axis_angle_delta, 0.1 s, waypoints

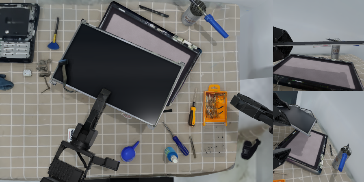R 279 -323 219, 51 72 -47, 10 -59 -80, 51. L 293 55 164, 88 -42 -20, -23 -2 -97, 7. Camera 296 4 870, 1 -6 -100, 0 -100 6

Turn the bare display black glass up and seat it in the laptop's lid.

right position: 0.0 0.1 0.0; rotation: 0.14 0.68 0.72 0.1; gripper: 5.0
left position: 1.1 -1.2 -0.8; rotation: -0.62 -0.77 -0.16 1.1; gripper: 0.0
